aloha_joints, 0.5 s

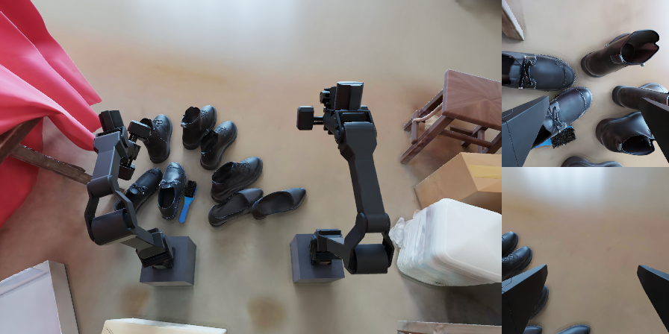R joints 0 70 74 -44 0 0, 355 -251 439, 77 0 -64, 0 -100 0, 86. L joints 18 86 59 -36 1 -52, 339 358 258, 44 12 -89, 86 -36 37, 85. Camera -154 -18 1085, 46 -2 -89, -2 -100 1
[0.322, 1.502, 1.025, -0.623, 0.023, -0.907, 0.99, 0.001, 1.228, 1.294, -0.766, 0.003, 0.000, 1.00]

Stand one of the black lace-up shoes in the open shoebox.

[0.512, 1.648, 0.882, -0.519, 0.062, -1.416, 0.99, 0.001, 1.228, 1.294, -0.766, 0.003, 0.000, 1.00]
